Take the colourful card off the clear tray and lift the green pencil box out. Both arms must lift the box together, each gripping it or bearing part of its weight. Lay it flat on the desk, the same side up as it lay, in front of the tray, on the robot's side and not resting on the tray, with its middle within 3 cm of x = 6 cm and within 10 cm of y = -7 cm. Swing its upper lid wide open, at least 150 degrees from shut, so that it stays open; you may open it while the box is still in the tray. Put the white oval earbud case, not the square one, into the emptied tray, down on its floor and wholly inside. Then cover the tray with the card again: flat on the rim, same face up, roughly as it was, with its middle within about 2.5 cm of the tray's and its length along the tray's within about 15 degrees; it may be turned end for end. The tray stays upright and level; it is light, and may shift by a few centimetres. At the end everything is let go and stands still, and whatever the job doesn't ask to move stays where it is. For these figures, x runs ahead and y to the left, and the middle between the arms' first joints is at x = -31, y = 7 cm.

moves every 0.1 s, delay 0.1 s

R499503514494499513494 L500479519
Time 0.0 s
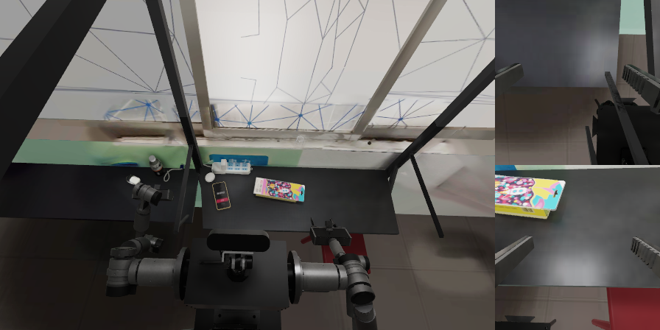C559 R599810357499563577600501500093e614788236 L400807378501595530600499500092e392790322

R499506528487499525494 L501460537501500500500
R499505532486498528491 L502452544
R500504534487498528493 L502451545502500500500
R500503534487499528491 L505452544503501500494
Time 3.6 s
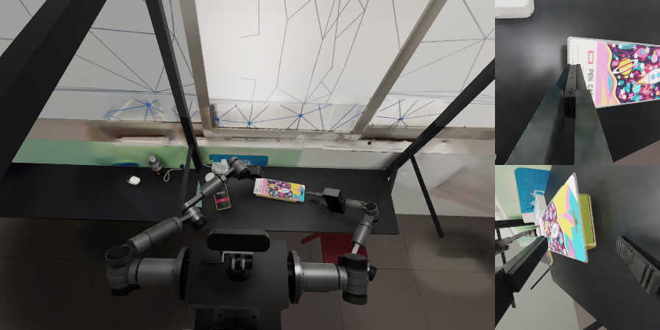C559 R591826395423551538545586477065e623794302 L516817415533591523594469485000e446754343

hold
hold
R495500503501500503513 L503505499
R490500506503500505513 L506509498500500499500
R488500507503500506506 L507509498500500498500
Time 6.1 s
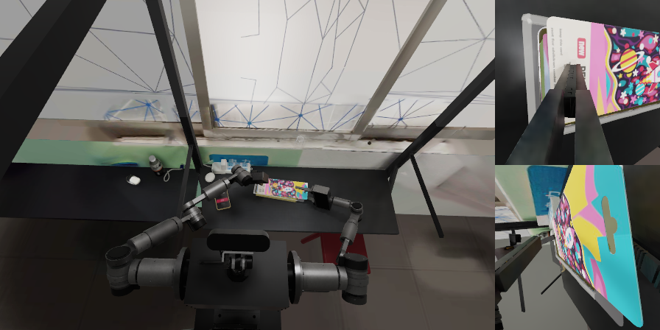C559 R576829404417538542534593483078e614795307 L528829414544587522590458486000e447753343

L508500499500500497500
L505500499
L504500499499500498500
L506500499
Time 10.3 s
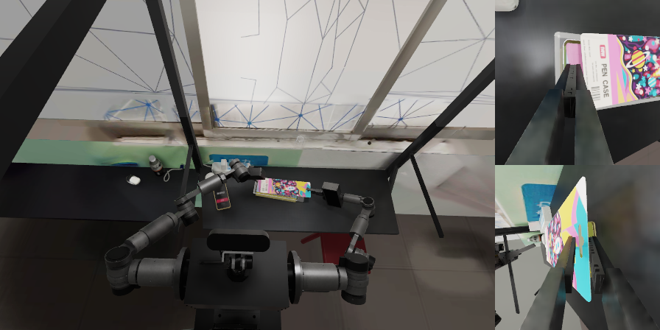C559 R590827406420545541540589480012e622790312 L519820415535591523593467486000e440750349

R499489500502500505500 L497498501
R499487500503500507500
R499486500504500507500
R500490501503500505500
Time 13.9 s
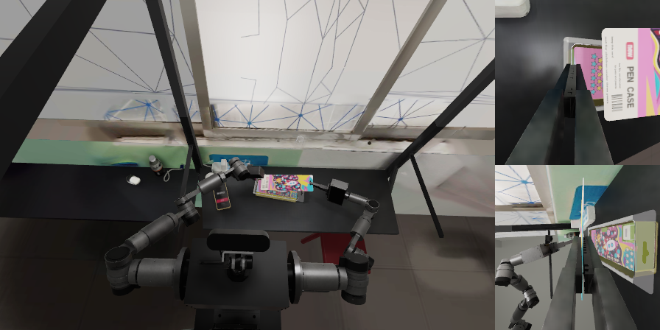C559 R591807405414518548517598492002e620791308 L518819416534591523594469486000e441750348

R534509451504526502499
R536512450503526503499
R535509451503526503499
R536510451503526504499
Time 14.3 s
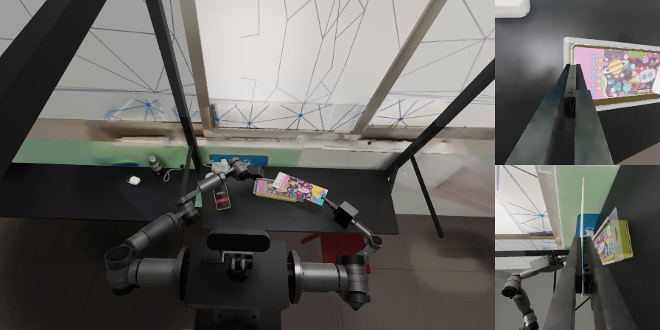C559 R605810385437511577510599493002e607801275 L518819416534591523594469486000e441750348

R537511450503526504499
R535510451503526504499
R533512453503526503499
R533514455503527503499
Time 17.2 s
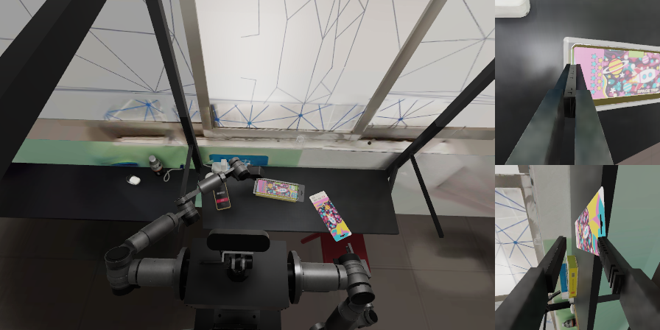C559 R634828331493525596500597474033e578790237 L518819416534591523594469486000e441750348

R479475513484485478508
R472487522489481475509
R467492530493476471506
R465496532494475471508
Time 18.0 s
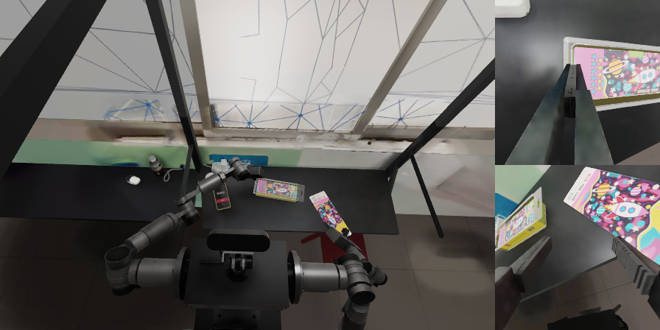C559 R607817353482567573582550474059e598791237 L518819416534591523594469486000e441750348

R465496534495475471505
R466497534496471475507
R466496535498468481505
R467499534498466483507
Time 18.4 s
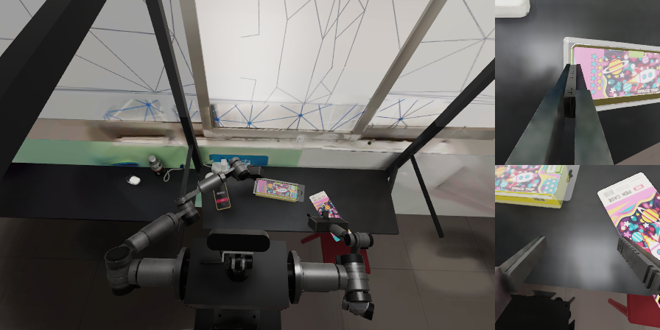C559 R592816367483578560598513511069e614799268 L518819416534591523594469486000e441750348

R467501532498466483505
R466499533498466484508
R467499534498466484506
R466500533498466484507
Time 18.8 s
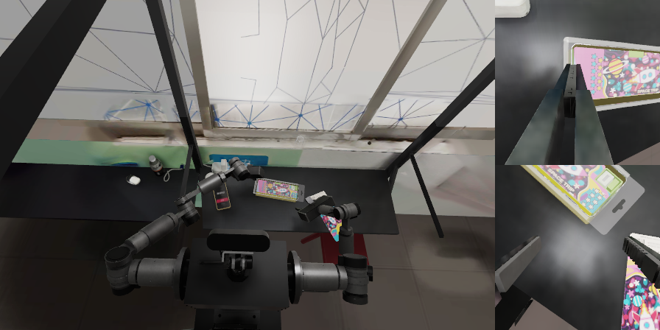C559 R578817381476586545580490560079e619796299 L518819416534591523594469486000e441750348

R465500533497466484505
R466501533497466484507
R466499533498466484505
R471508524498476489500
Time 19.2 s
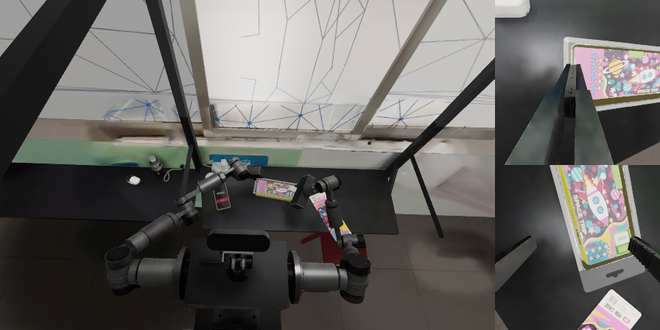C559 R563818395479594529534480592089e612786325 L518819416534591523594469486000e441750348

R476510520499488494500
R480515514500495497500
R482518510
R490510505
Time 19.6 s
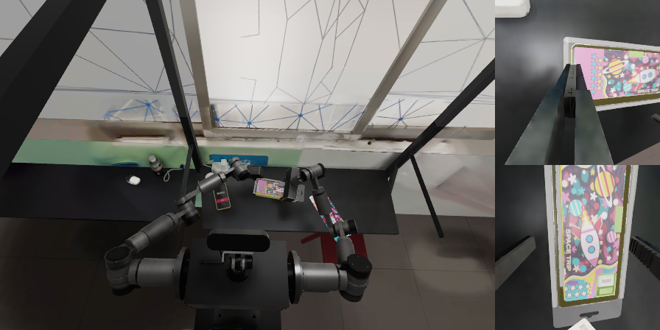C559 R553823402483596524516479596089e604780334 L518819416534591523594469486000e441750348

R498503501
hold
hold
R500504499 L500506500
R500509499 L501512499
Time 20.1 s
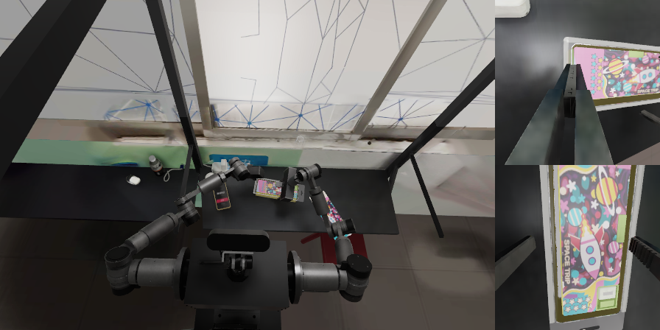C559 R551825403483596524515479597089e602781334 L518819416534591523594469486000e441750348

R500510499 L501514498
R500508499 L500511499
R500508499 L500511500
R500510500 L500512500
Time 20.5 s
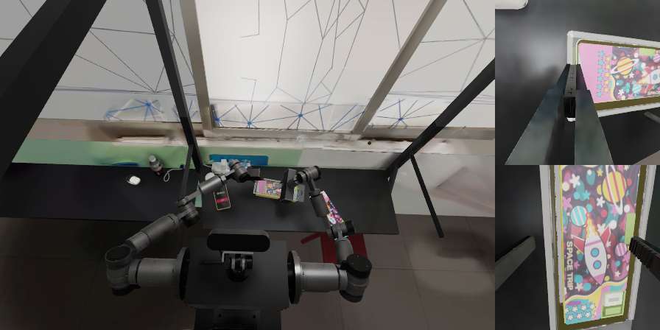C559 R551829403483596524515479597089e602782333 L517824415534591523594469486000e441751347

R501508500 L500509499
R501506500 L500507500
R500506500 L501507500
R500504500 L501505500
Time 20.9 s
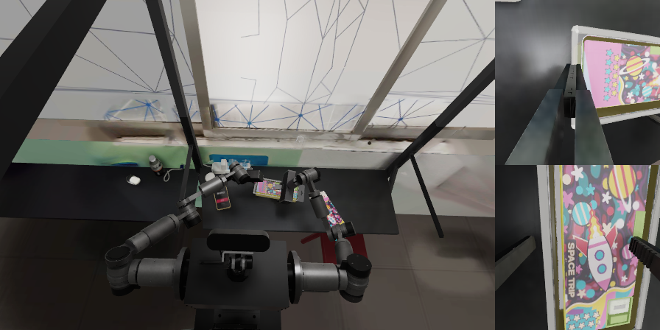C559 R551832403483596524515479597089e603783332 L517828415534591523594469486000e442752347

R500503500 L500504500
L500503500
R500500500 L500502500
R500499500500500500488e495502498
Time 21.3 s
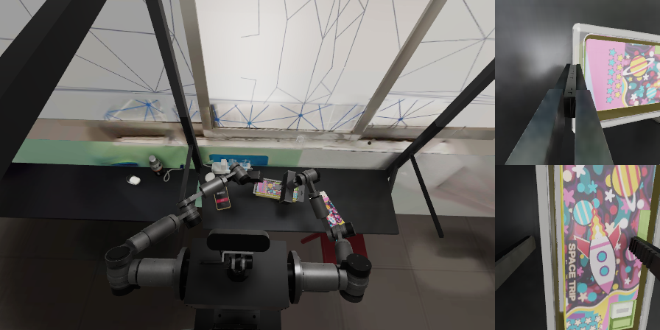C559 R551833403483596524516479597089e603784331 L518830416534591523594469486000e443752347

R500499499500500500488e495502498
R499499499500500500483
R500499500500500500488
R500499500500500500483
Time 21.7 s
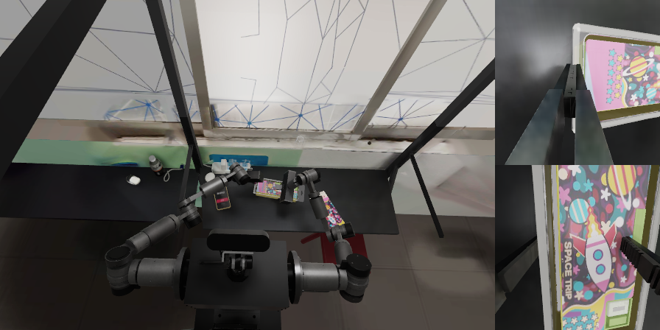C559 R552833403483595525516478596071e602784331 L518830416534591523594469486000e443752346

R500498500500500500487
R500498499499500500492
hold
R500497500500500501504
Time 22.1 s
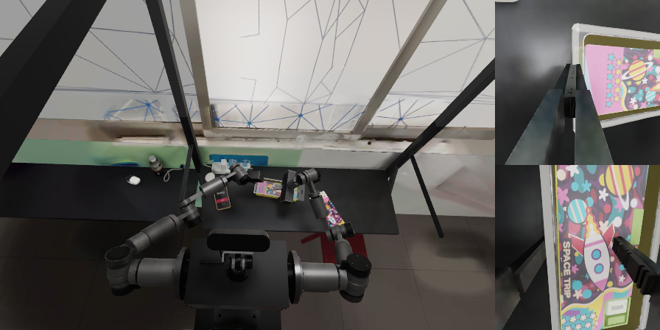C559 R552833403483596524515479597058e602784331 L518830416534591524594469485000e443752346

R500494500
R500494500499500500500
R500495500
R500496501
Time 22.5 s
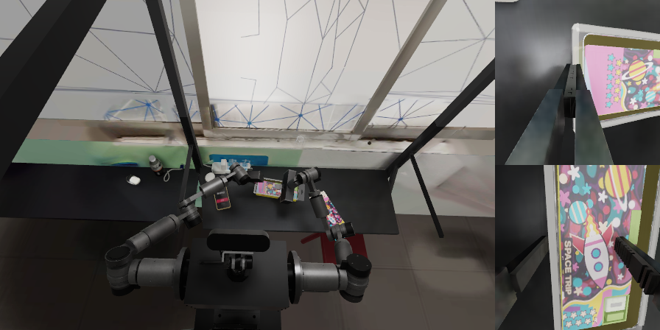C559 R552831403483596523515480597062e602783332 L518830416534591524594469485000e443752346

R500497501498500500518
R499496502497500500518
R498495502498500501509
R498496502498500501500
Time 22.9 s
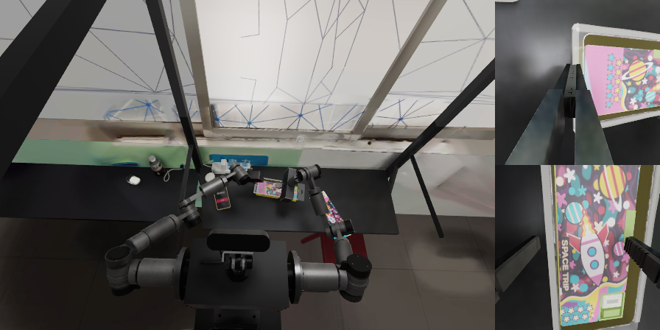C559 R552830403482596520515482597080e601781334 L518830416534591524594469485000e443752346

R499497502e490498503
R499497501498500500500e490499502
R498498500
R499500501498500500511
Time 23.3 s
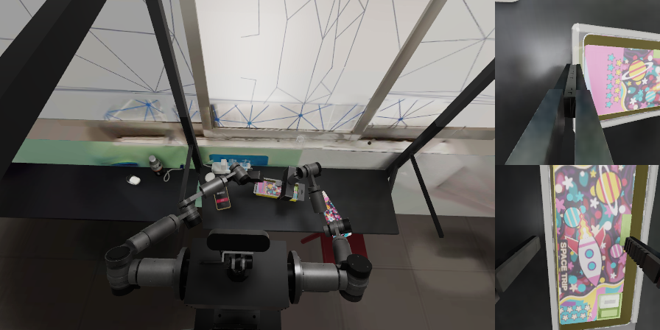C559 R551828404482597517516485598080e598780335 L518830416534591524594469485000e443752346

R499500502498500500511
R499500502498500501505
hold
R499500502499500500500
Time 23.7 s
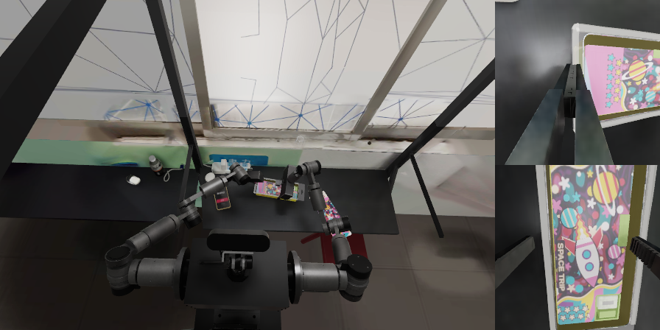C559 R551829405481597515516488598091e597779337 L518830416534591524594469485000e443752346

R499500502498500500500
R499500502
R499500502498500500500e491499501
R499500501e490499501
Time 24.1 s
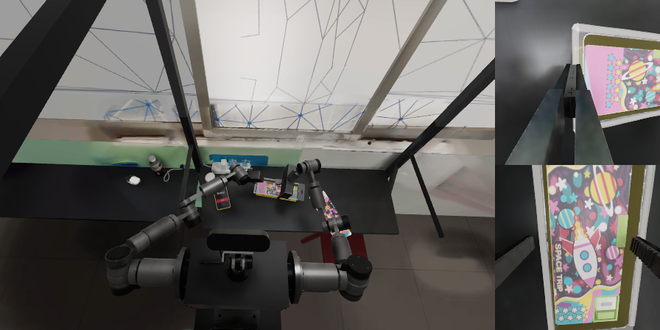C559 R551829406481597513516490598091e596777338 L518830416534591524594469485000e443752346

R499500501498500501500
R499501501
hold
hold
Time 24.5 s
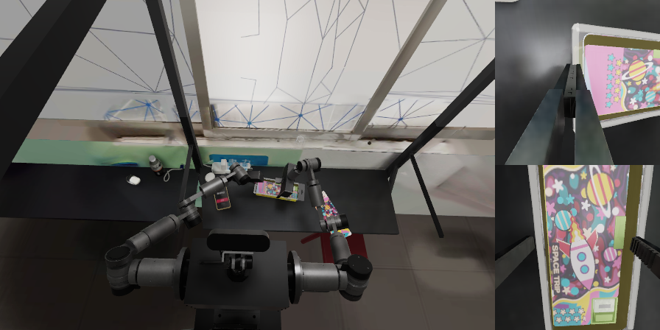C559 R551829406481598510517493598091e594776339 L518830416534591524594469485000e443752346

hold
hold
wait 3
R499504501 L500501500
R498509502500499500500 L500502500
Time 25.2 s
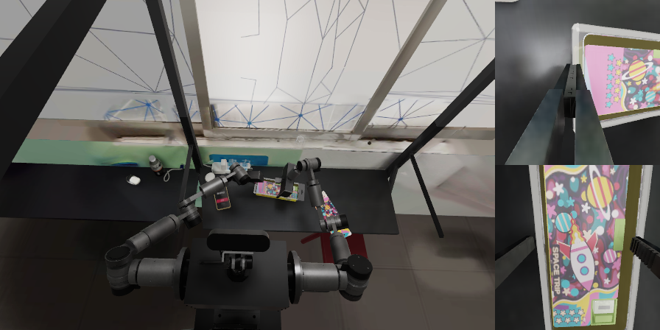C559 R550829406480597510516493598091e594776339 L518830416534591524594469485000e443752346

R499512502
R500513501
R500513500
R500513500
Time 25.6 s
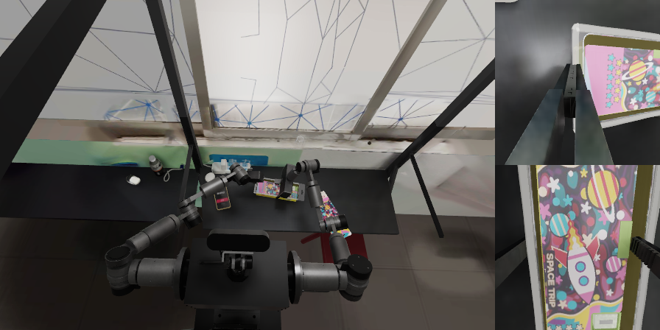C559 R550833407480597510516493599091e593777338 L518830416534591524594469485000e443752346

R500509501
R500503498
R500501495e495505495
R500496496e494503497
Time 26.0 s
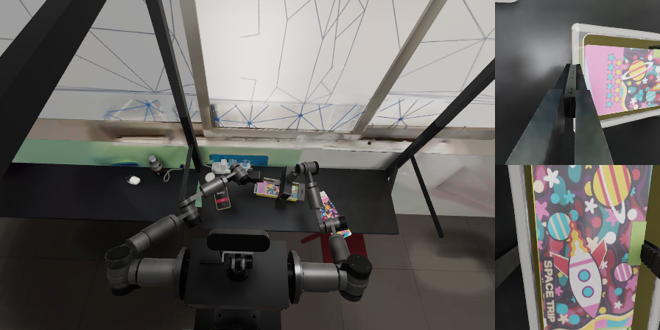C559 R550837407480597510515493599091e593778337 L518830416534591524594469485000e443752346

R499491497
R499488496499500500500
R499487495498500500500
R500492498
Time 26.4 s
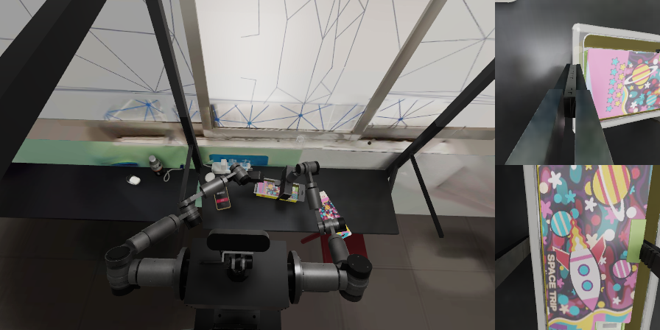C559 R550833405481598509515494599092e592779337 L518830416534591524594469485000e443752346

R500493497498500500500
R499489495496500500500
R499490497
R499490497499500501500
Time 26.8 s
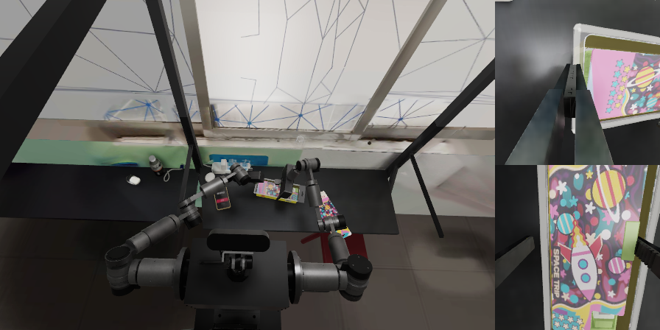C559 R550829404481598506515497599092e591776339 L519830416534591524594468485000e444751346

R499489494498500501500
R499490495e492498501
R499490494e492501499
R498489493
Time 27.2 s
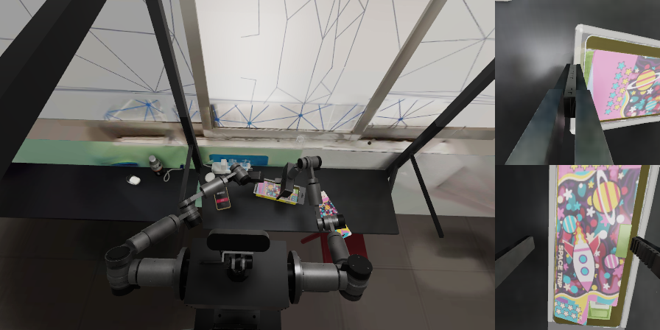C559 R549824402479598504515499599092e590775340 L519830416535591524594468485000e444751346

R499490493
R499491491
R498492489502500500500
R498493489503500499500
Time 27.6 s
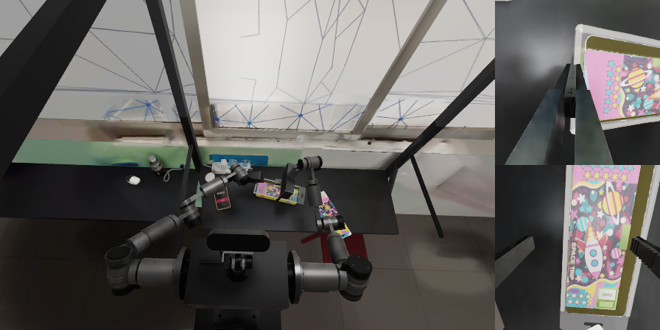C559 R548820398480598505515498599092e589776339 L519830416535591524594468485000e444751346

R499496494
R499498493502500500500
R499498488503500500500
R499498487503500500500
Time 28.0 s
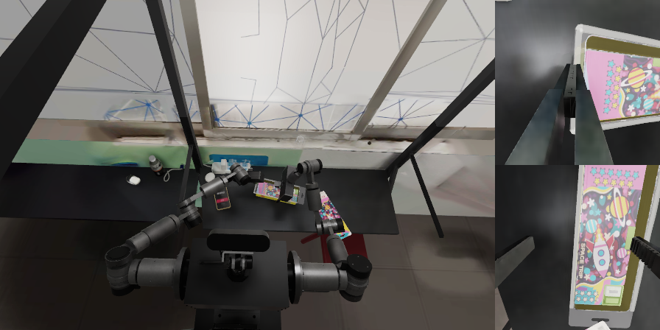C559 R547818394480598509515494599092e589780336 L519830416535591524594468485000e444751346

R498498487503500500500e495510489
R498500487502500499500e495510488
R498501487502500499500
R498500487503500500500
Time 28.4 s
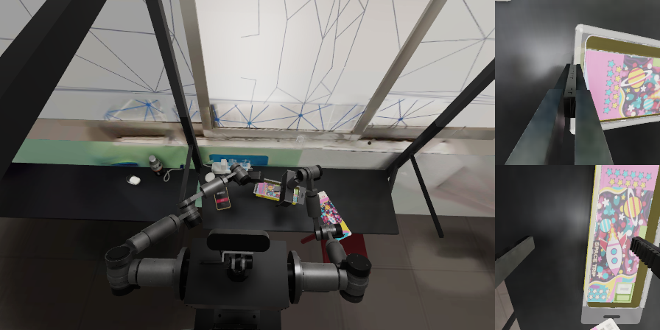C559 R547818388481597512515491598092e588784331 L519830416535591524594468485000e444751346

R498500488
R499502488502500499500
R499503487
R498503486501500500500
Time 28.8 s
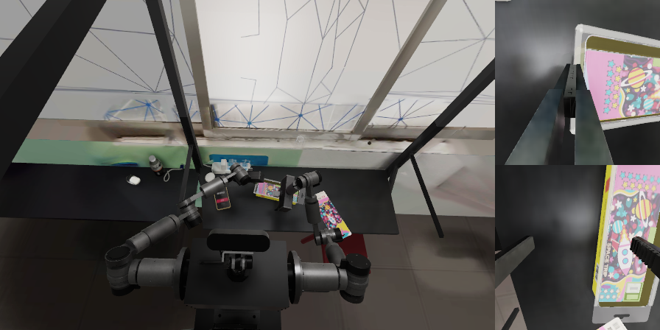C559 R546818384481597516514487598092e588787327 L519830416535591524594468485000e444751346

R499502489
R499504490
R498506488
R498507487
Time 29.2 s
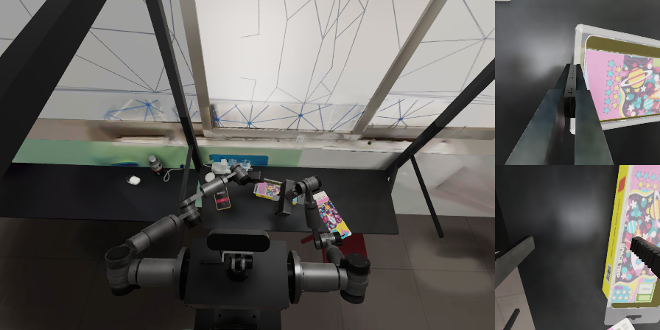C559 R545819378481597517514486598092e589790323 L519830416535591524594468485000e444751346

R499505491
R499506492
R499509491
R499509490
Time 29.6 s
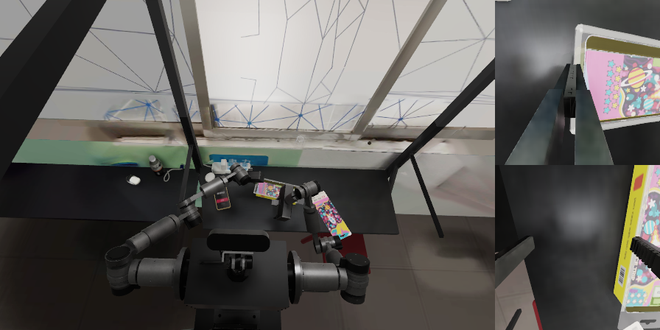C559 R544822373481597516514487598092e589793320 L519830416535591524594468485000e444751346

R500499497
R501491504
R501488505
R501487505
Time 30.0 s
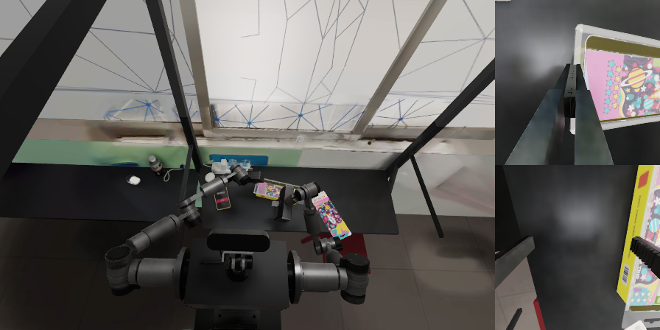C559 R545821373482597517514486598092e589793319 L519830416535591524594468485000e444751346

R501487506
R500487506
R500489505
R503493508500500500491
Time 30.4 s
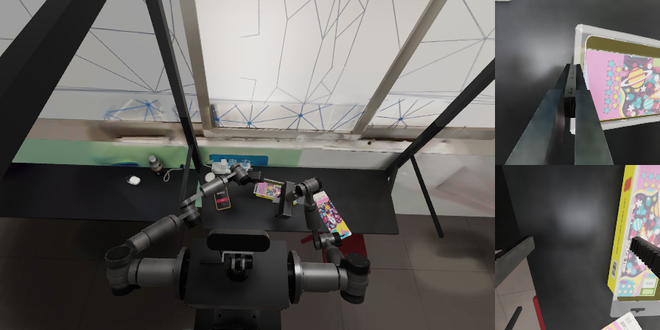C559 R545816375482597517514486598092e588790324 L519830416535591524594468485000e444751346

R505496511499500500491
R505497512
R505497512
R506497512499500500500
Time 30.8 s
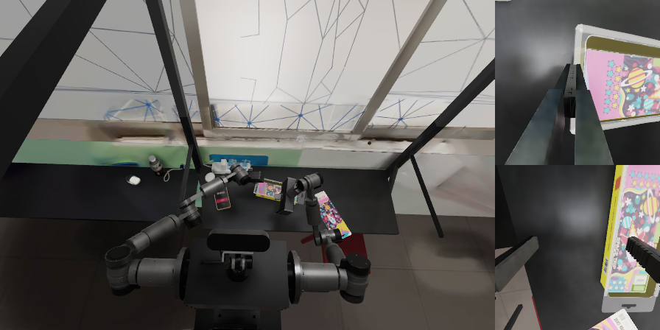C559 R547814379482597515514488598084e588787327 L519830416535591524594468485000e444751346

R504499508
R504501508499501501486
R505502510498500501486
R506503511498500500493
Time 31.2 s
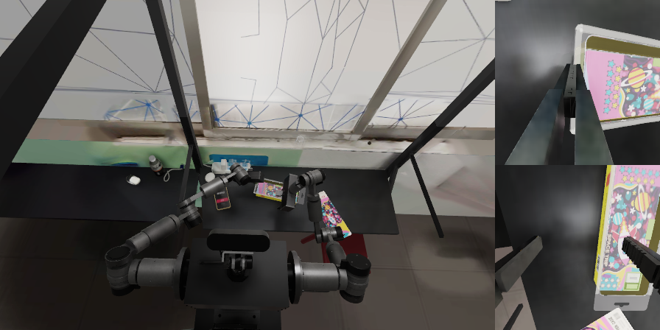C559 R549814383481597513515490598074e589785330 L519830416535591524594468485000e444751346

R506503512
R506503512499500500500
R506503512
R505502508499500500500
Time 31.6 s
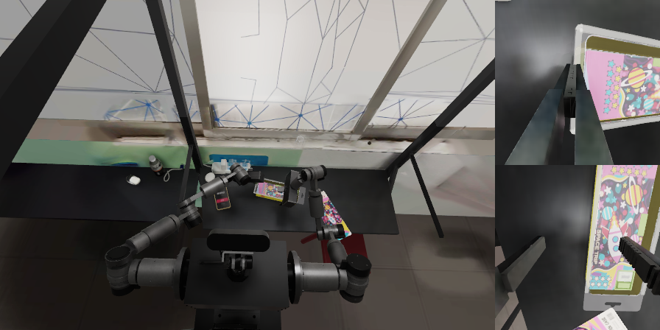C559 R551816388481598511515492599070e591783332 L519830416535591524594468485000e444751346

R505502508498500500486
R506503511498500500486
R506503512499500501493
R506503512
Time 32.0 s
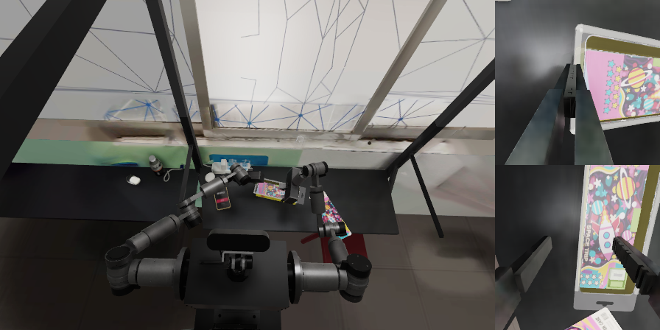C559 R553817392481598509515494599058e592781334 L519830416535591524594468485000e444751346

R506503511499500500500
R505502510498500500500
R504502510
R502501505
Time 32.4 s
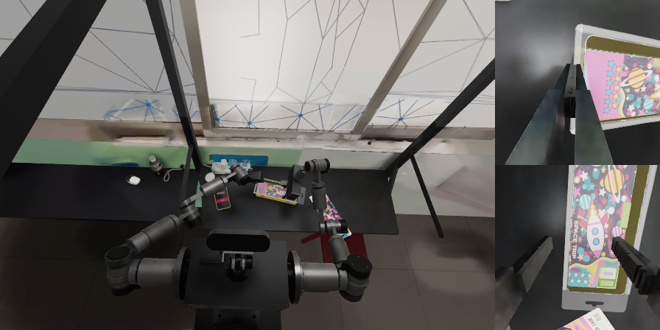C559 R556818397480598507514496599056e593778337 L519830416535591524594468485000e444751346

R503501504499501500486
R504502506499500500486
R504501507499500500493
R503501506
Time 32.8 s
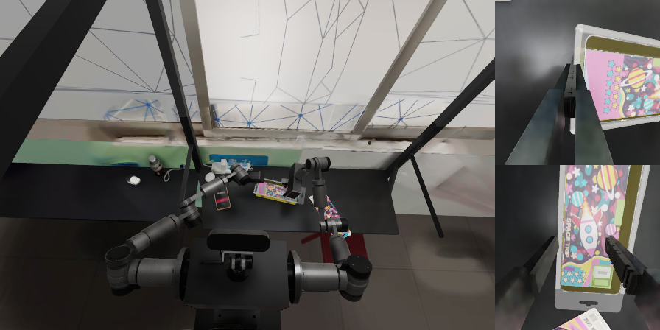C559 R557819399480598506515497599044e593777338 L519830416535591524594468485000e444751346

R502501506e495498502
R502501505e495498502
R502501504
R502501504
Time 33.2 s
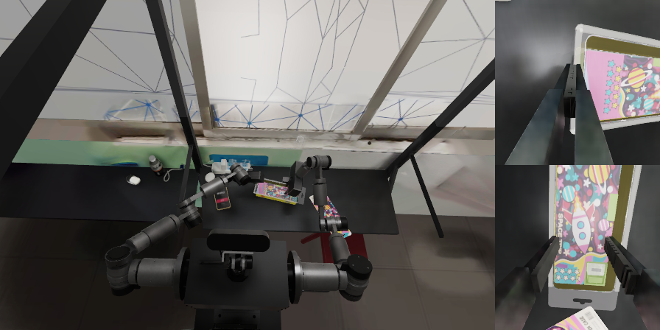C559 R559819402480598505515498599043e592776339 L519830416535591524594468485000e444752346

R502501504499500500500
R502501503
R502500503
R501500503
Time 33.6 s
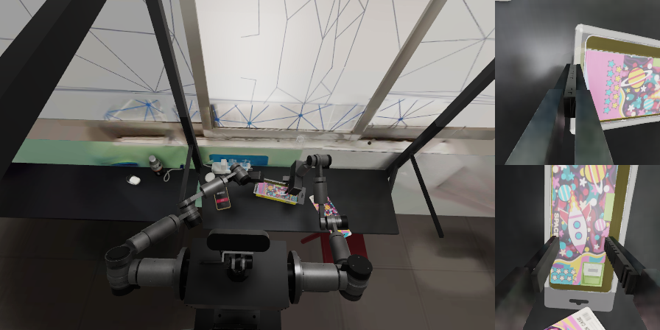C559 R559820403480598504515499599043e592774340 L519830416535591524594468485000e444752346

R501500502
R501501502
R501501502e494498501
R501500502499500500500e493498501
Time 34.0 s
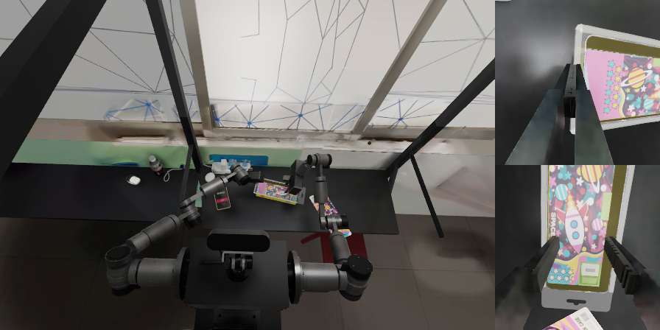C559 R560820404480598505515498599043e592774341 L519830416535591524594468485000e444752346

R501500502
R501501502
R501501502
R501501502
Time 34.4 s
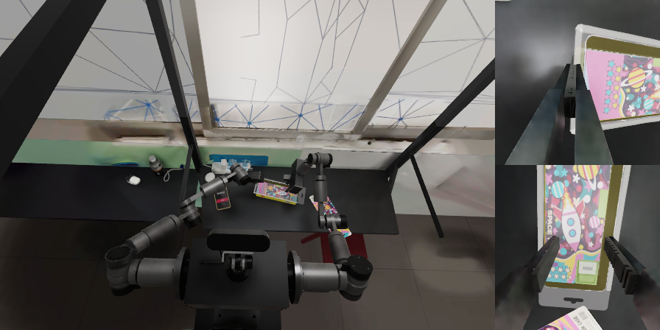C559 R560820405480598503515500599043e591773341 L519830416535591524594468485000e444752346

R501500502
R501500502
R501501502
hold
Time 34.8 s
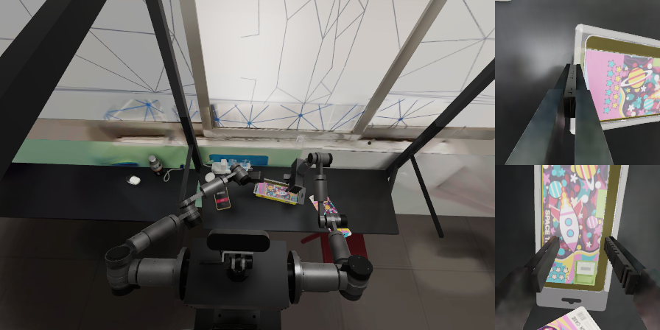C559 R560820406480598503515500599043e591773342 L519830416535591524594468485000e444752346

hold
hold
hold
R495502499500501500527
R491504497500502500527
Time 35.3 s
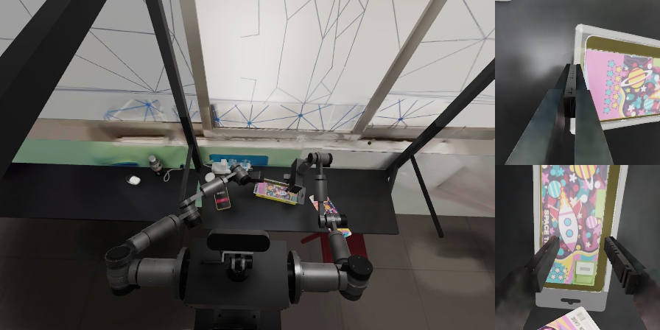C559 R560821406480598504515500599048e591773342 L519830416535591524594468485000e444752346

R490504497501502500517
R491504498
R493504498501501500500
R494503498501502500523
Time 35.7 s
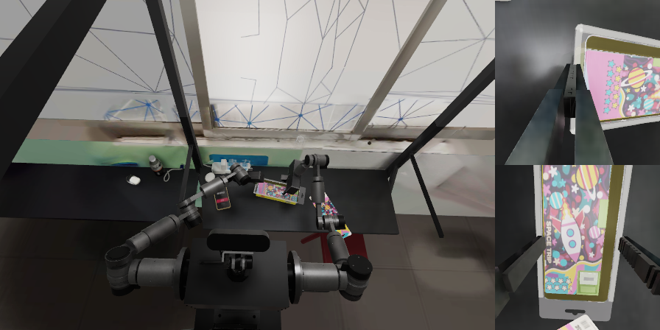C559 R557822405480598505518498598070e589774340 L519830416535591524594468485000e444752346

R493503498500502500522
R493503499500501500513
R494503499
R495503499501501500500
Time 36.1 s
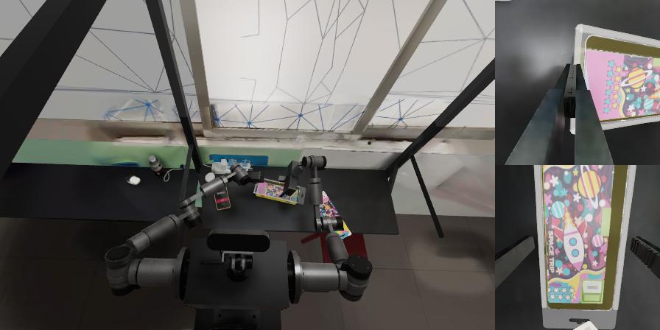C559 R554823405480598506520498598091e587776339 L519830416535591524594468485000e444752346

R496503499e492504495
R496503499e492503496
R496502499
R498501499
